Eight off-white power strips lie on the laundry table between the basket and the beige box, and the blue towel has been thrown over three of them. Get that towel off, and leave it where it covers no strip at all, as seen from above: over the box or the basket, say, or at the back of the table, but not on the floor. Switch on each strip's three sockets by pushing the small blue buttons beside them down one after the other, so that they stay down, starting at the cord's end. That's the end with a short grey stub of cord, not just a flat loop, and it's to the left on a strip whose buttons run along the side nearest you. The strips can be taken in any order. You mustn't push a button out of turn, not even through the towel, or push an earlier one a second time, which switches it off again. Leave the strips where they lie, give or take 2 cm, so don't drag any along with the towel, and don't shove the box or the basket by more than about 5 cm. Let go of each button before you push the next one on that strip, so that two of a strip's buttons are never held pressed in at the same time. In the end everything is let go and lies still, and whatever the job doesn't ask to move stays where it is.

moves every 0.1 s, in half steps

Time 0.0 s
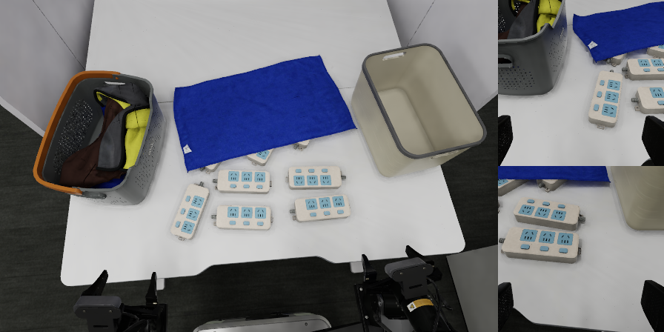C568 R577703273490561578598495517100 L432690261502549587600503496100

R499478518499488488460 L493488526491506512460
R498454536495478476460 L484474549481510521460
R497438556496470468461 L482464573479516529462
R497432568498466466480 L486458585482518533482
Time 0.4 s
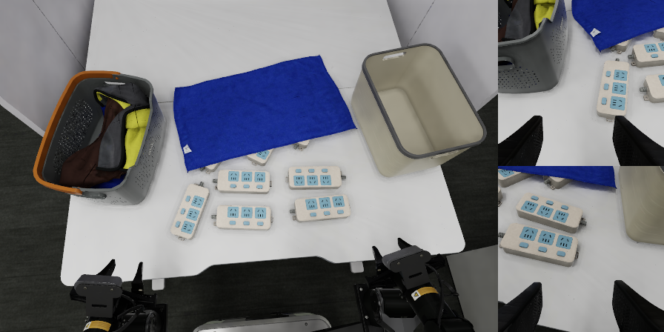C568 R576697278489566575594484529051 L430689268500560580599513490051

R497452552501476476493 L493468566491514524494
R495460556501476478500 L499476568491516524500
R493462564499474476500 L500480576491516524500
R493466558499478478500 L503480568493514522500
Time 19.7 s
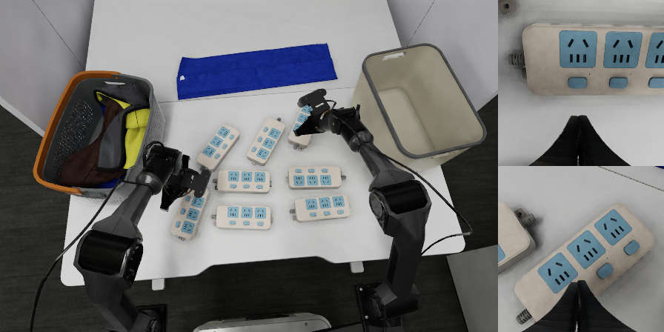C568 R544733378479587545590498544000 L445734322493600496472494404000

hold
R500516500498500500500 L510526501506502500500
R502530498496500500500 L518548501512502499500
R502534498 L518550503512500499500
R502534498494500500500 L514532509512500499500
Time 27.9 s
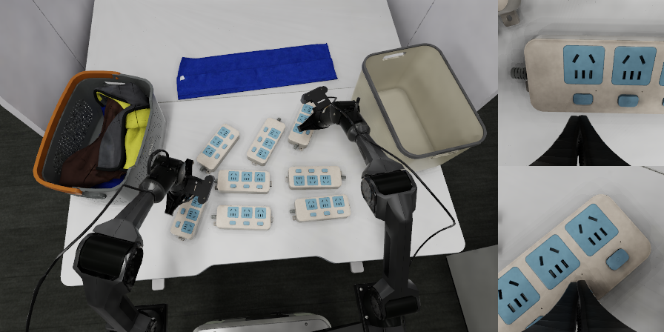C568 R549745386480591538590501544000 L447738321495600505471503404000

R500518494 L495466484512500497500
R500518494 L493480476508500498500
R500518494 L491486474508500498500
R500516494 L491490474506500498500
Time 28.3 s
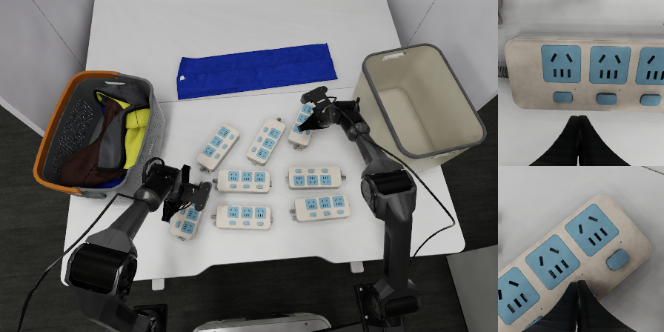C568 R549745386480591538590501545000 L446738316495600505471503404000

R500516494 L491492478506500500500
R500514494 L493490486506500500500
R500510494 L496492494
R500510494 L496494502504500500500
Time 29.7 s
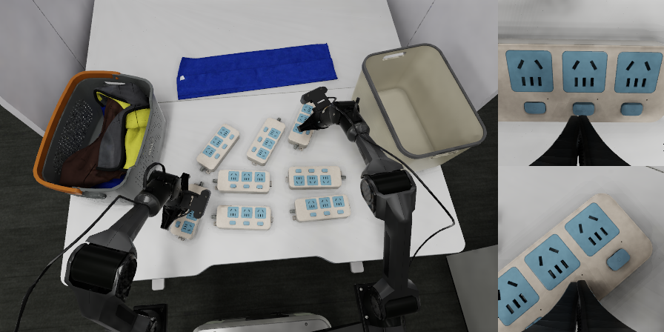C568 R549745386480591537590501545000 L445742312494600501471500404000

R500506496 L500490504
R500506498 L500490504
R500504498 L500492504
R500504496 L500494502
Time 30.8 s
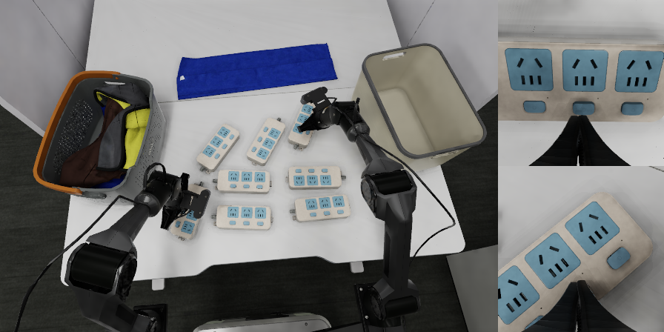C568 R549745385480591537590501545000 L444743312494600500472498404000

R501422514516502503500 L495546480482500503500
R499426518516502503500 L497528488488500501500
R499428524516502503500 L498516492494500502500
R499428524518502503500 L498514494494502502500
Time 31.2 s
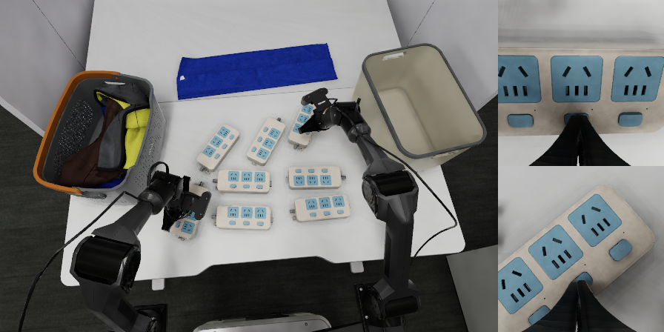C568 R549745384481591536589501545000 L444746311493600497472495404000

R499428526518502503500 L498514494
R504420538520502503500 L498514494
R508422546520502503500 L498512494
R512444545514502503500 L498510494
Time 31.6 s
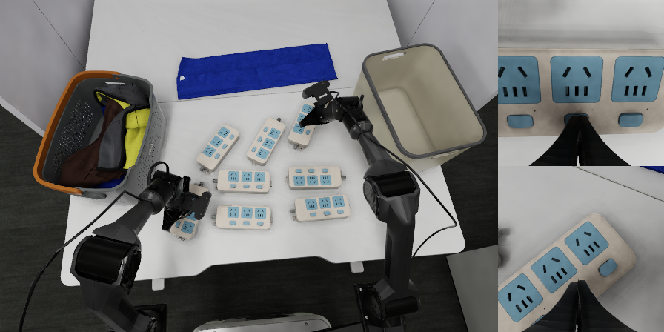C568 R549737388480588542589499545000 L444746311493600497472495404000

R516466541506502502500 L498512494
R520488539 L498512494
R520502535 L498510496
R515502523 L498510496
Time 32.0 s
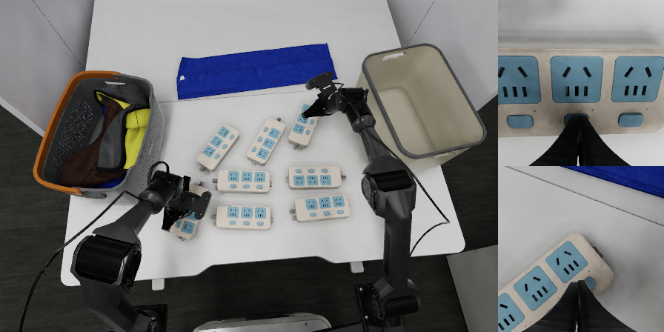C568 R552736394480588543590499544000 L444746311493600496472494404000

R509504516500498500500 L498510494
R505504514500498500500 L498510494
R505506514 L498510496
R503502512 L498510496
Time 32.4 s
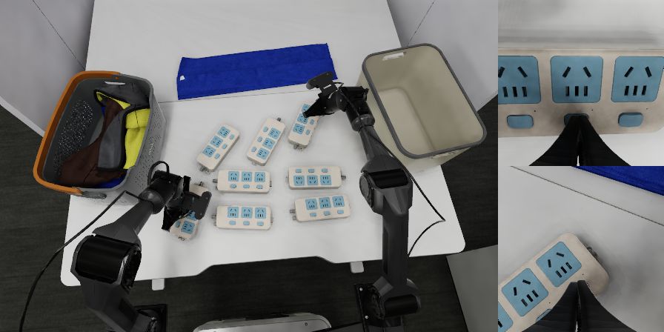C568 R553739395480589541590499544000 L444746311493600496472494404000

R504502508500500500500 L498510494
R502502506 L498510494
R502504504500500500500 L498510496
R502506504 L498510496
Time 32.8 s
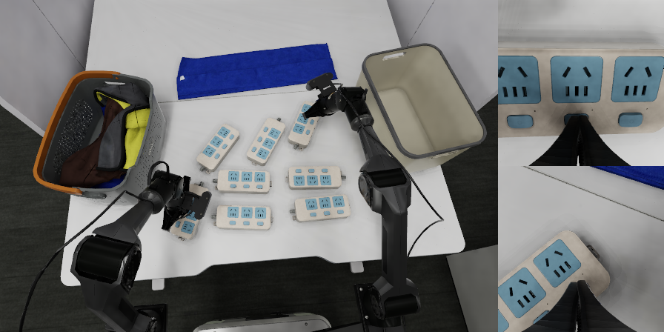C568 R553740395480590540590500544000 L444746311493600496472494404000

R502502506 L498510494
R502496506 L498510494
R502494506 L498510494
R502492506 L498510496
R502492506 L498510496
R502492506 L498510494
R502492506 L498510494
R502494506 L498510496
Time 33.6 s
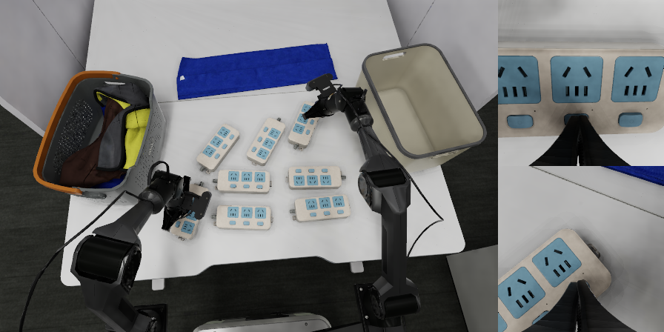C568 R553741395481590540590500544000 L444746311493600496472494404000

R502494506 L498510496
R500494504 L498510494
R500496504 L498510494
R500496502 L498510496
R498496502 L498510496
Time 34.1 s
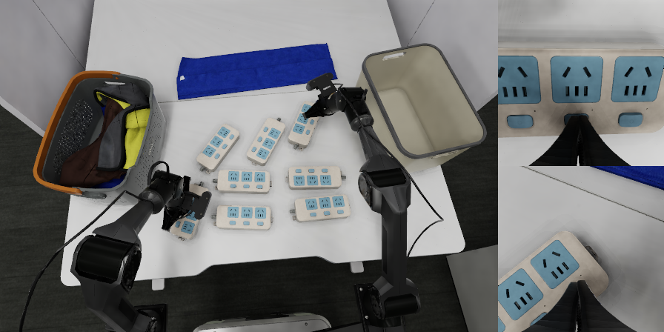C568 R553741396481589541590499544000 L444746311493600496472494404000

L498510494
L498510494
L498510496
R498520496494500500500 L502482506506500498500
R498540492490500499500 L503454516516500495500
R499554488486500499500 L505438522522500493500
R499548486488500499500 L503430518526500493500
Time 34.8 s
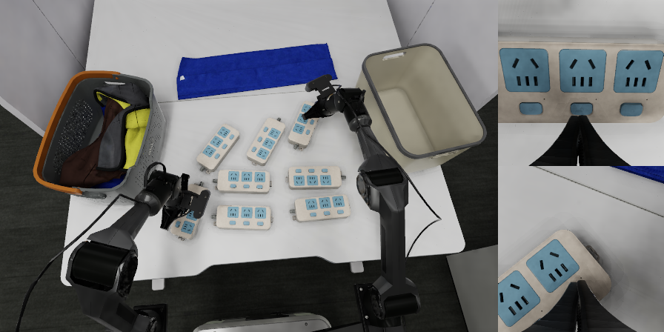C568 R553744396481590539590500545000 L444741312494600502472500404000

R501530488490500499500 L502434508524500493500
R501518490494500502500 L498456492516500495500
R501518490494500502500 L495474484510500497500
R501520488492500500500 L493488476508500498500
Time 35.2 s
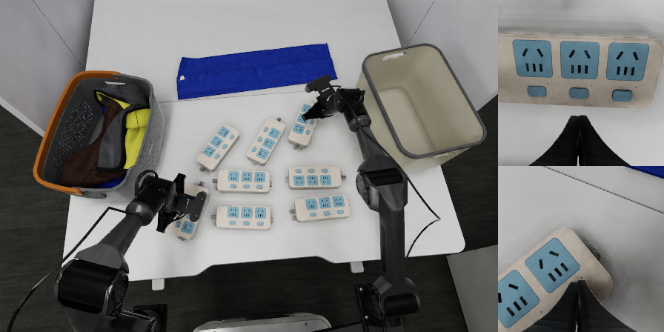C568 R553745396480590539589500545000 L443736310495600508472506404000

R501520490492500500500 L493492474506500498500
R501520490494500500500 L493496474
R501518490494500500500 L493498478504502498500
R501518490 L495498486
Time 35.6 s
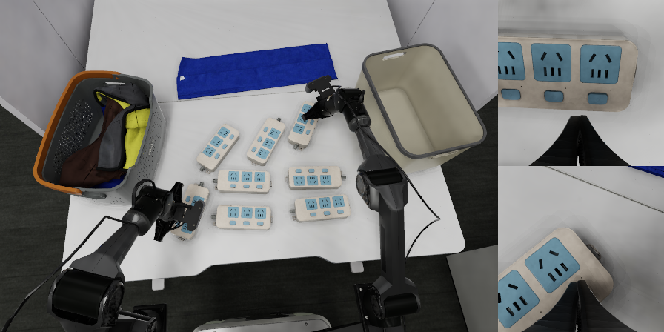C568 R553745396480590538589501545000 L442738305495600507471505404000

R501514490 L496500494502500500500
R500514492 L498502498500500500500
R500512492 L500504500
R500510494 L500508498498500500500
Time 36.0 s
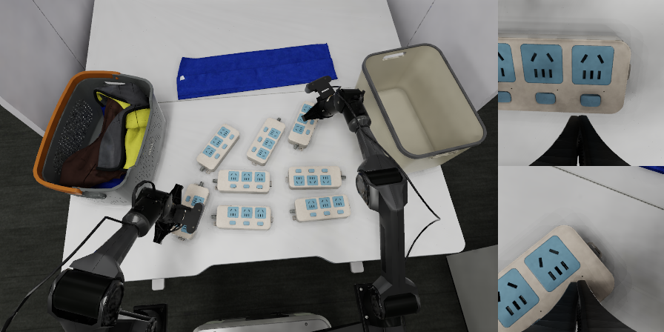C568 R553746396480590538589501545000 L442739303495600506471504404000

R500508496 L500512498496500502500
R500508496 L500510498
R500506498
R500506496 L500496504
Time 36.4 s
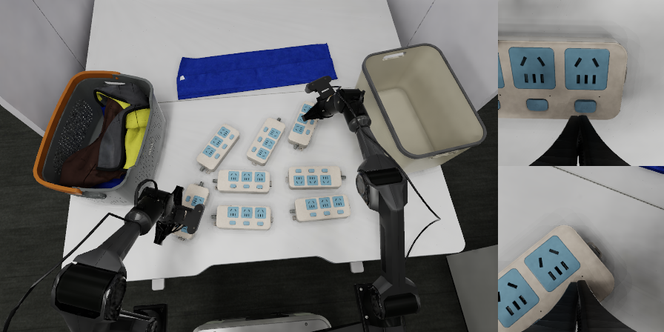C568 R553746396480590538590501545000 L441741303495600503471501404000

R500506498 L500494504
R500506498 L500494504
R500506498 L502496504
R500504498 L502496504
R500504498 L502496502
R500504498 L500496502
R500504498
R500504498
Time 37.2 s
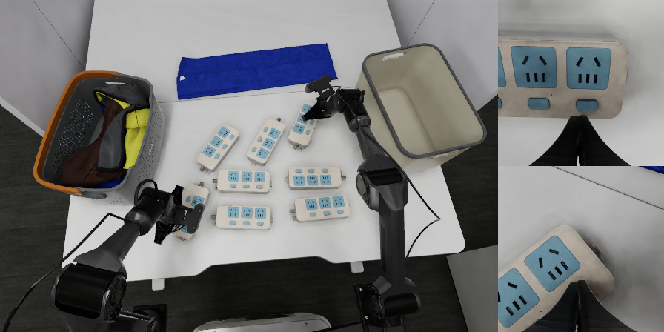C568 R553746396480590538590501545000 L441741303495600504472502404000

R500504498
R500504498
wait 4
R500472504504500500500 L499520490492500502500
R502442508510502501500 L497538482484500503500
R501418512516502503500 L493554474478500505500
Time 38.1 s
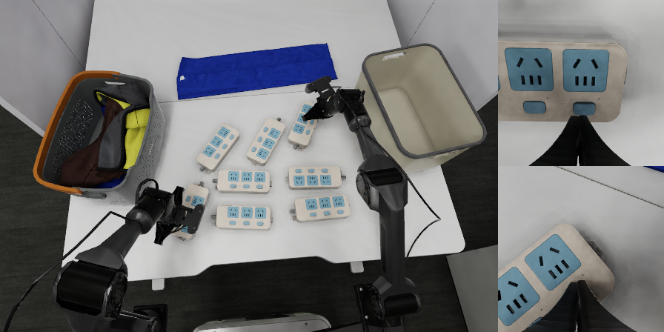C568 R553746395480591537590501545000 L441743302494600500472499404000

R499418514516500503500 L495544478482500503500
R499422522518500503500 L497526486488500501500
R499424526518500503500 L499516490492500502500
R499424528520502503500 L498514492494500502500
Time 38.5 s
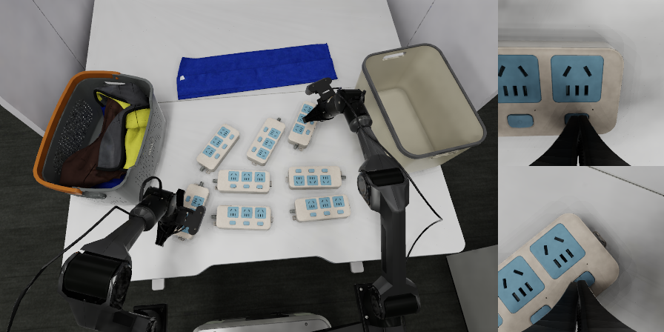C568 R553745393480592534589502545000 L441746301493600497472495404000

R498424530520502503500 L498512492
R479406521520494503500 L498512492494500502500
R458394506518488503500 L498512492494500502500
R448402495512484501500 L498512494
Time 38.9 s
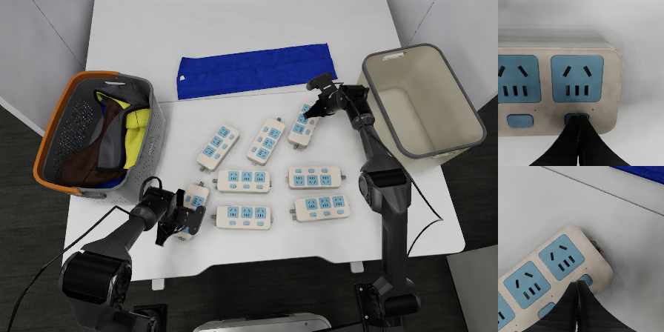C568 R552737394479590537588501547000 L441746301493600497472495404000

R429422482508480500500 L498512494
R415440472506478500500 L498512494
R419452472506480502500 L498512492
R417464470506478502500 L498512492
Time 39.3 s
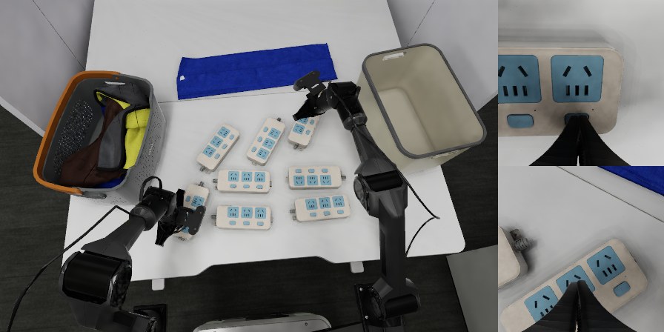C568 R541731389476591535583501555000 L441746301493600497472495404000

R416474468504478502500 L498512492
R421480470504480500500 L498512492
R419484470504480502500 L498512492
R419488470504480502500 L498512492
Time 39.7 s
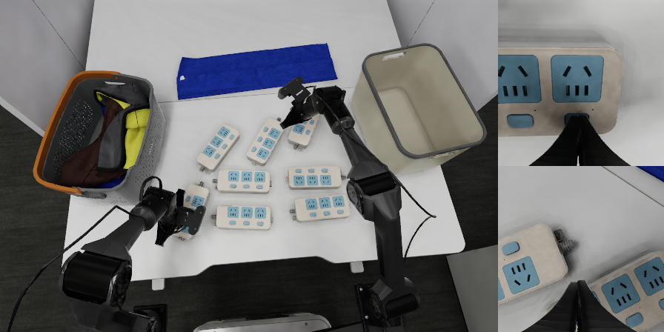C568 R530732383473592530577502564000 L441746301493600497472495404000

R425488472506480502500 L498512492
R445484483506486502500 L498510492
R452486490508488502500 L498512492
R458486494508490504500 L498512492
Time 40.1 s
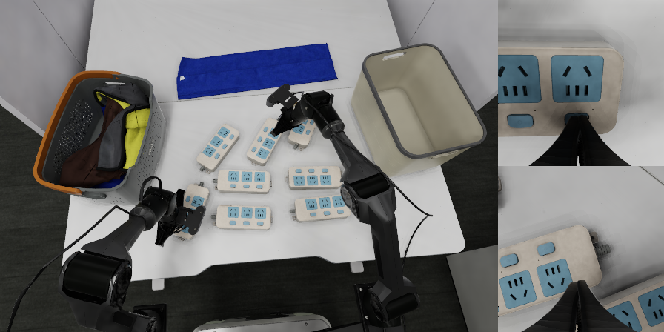C568 R523734378471592526572503569000 L441746301493600497472495404000

R458490494508490504500 L498510492
R460490496508490504500 L498510492
R464488498508492504500 L498512492
R468488500508492504500 L498512492
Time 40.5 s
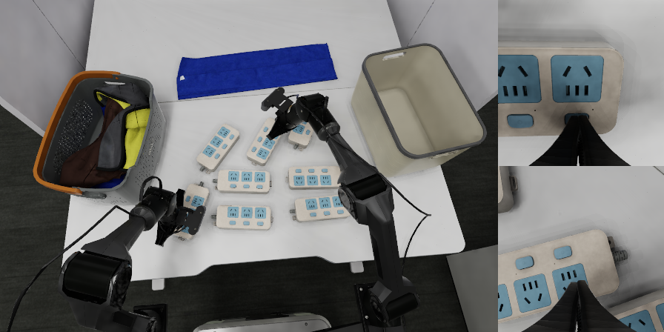C568 R519735376470592525569503572000 L441746301493600497472495404000

R470492500508494502500 L498512492
R470494500508494502500 L498512492
R470496498506494502500 L498512492
R474494501506494502500 L498510492
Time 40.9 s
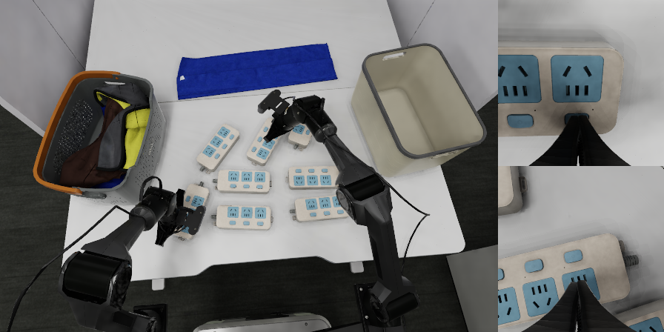C568 R516736375469592524567503574000 L441746301493600497472495404000

R480492505506496502500 L498512492
R482488507508496502500 L498512492
R484486507508498504500 L500510492
R484482507508498504500 L498512492
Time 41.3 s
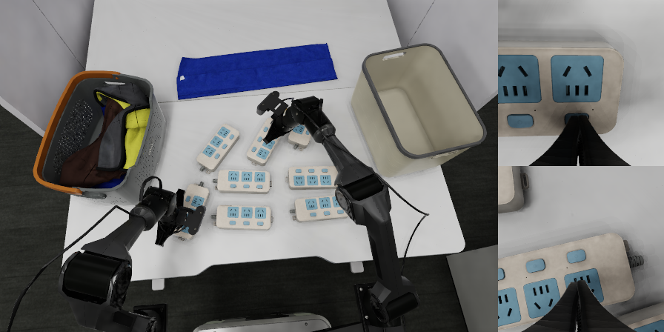C568 R516737375470592524567503574000 L441746301493600497472495404000

R484482507508498504500 L498512492
R484480507508498504500 L498512492
R486482507508498502500 L498512492
R492484506506498502500 L498510492
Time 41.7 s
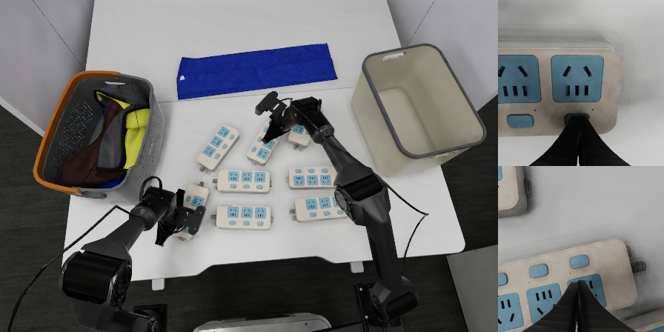C568 R514737375468592525566502575000 L441746301493600497472495404000

R496486506 L498510492
R500488504 L498512492
R500492504 L498512494
R502496502 L498512494
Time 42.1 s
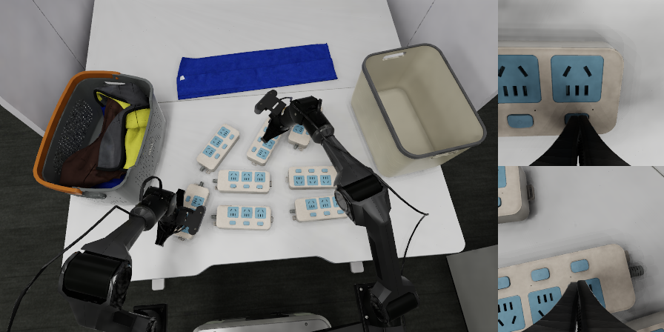C568 R514735376468591526566502575000 L441746301493600497472495404000

L498512492
L498512492
L498512492
R489506513504502502500 L502484504506500498500
R479512527508502504500 L505456516516500495500
R472516533510502504500 L507440522524502495500
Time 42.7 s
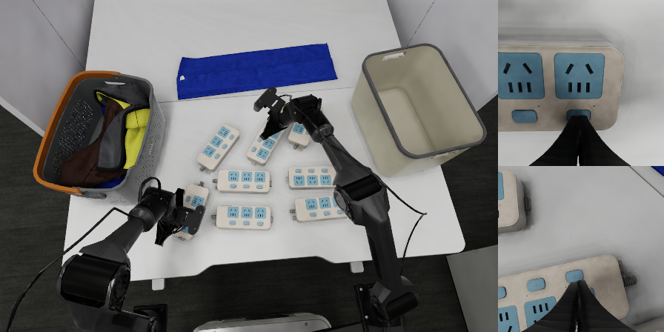C568 R512734379466589530566499575000 L441744302494600500472498404000

R479526519 L517440521520484495500
R488530503 L526452509510468495500
R494536496494500498500 L532460504502454492500
R498542494492500498500 L536458502500452492500
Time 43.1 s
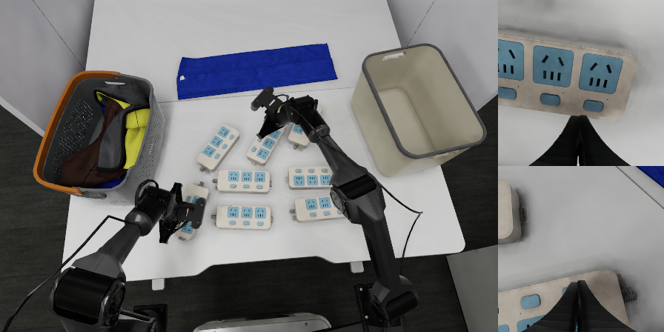C568 R510737381466588532566498575000 L444738304495600505487505401000

R499564488488500495500 L540458500500450492500
R501582482484500493500 L542460498500448492500
R501566484486500495500 L544464498500448492500
R501546488490500496500 L546466498501448490500
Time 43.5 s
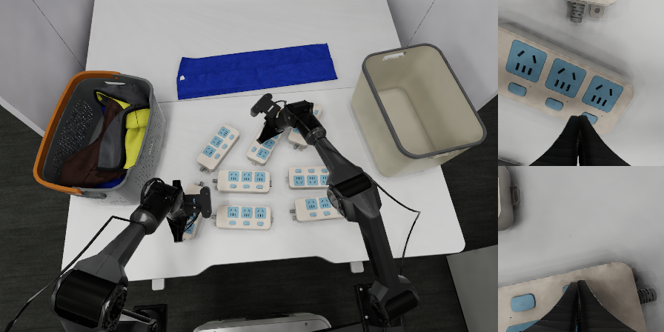C568 R511745379467590528566501575000 L450733304496600504515504401000

R498524492494500498500 L548468498501448490500
R498522492494500498500 L550472499501446490500
R501522490494500498500 L550476499501446490500
R501522490494500498500 L550478497500448492500
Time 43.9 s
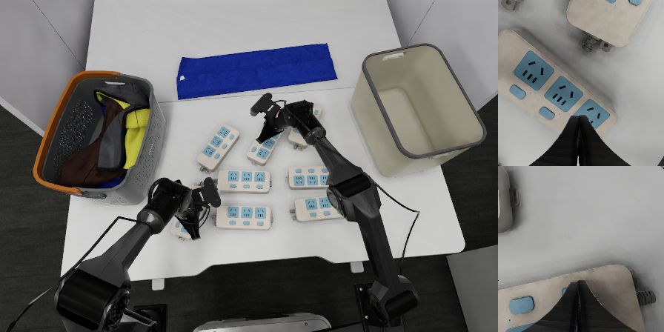C568 R511745380467590528566500575000 L456731304499600504542504409000

R501522490494500498500 L550484497498448492500
R501520490494500498500 L552486497498448492500
R501518490494500498500 L552490497499448490500
R501516490 L552490497499448490500
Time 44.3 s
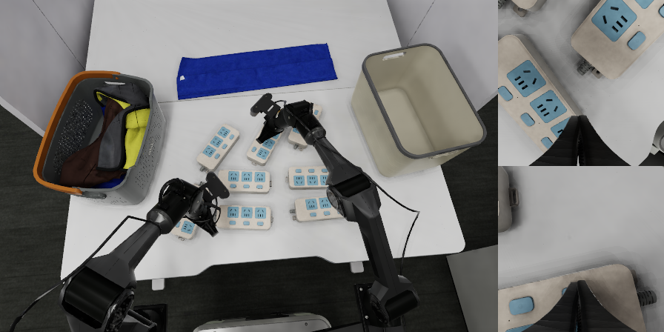C568 R511745380467590528566501575000 L464730303501600504566503425000

R500516492 L552490497499448490500
R500512492 L552492499498448492500
R500510494 L552492497498448492500
R500508494 L552494497499448490500
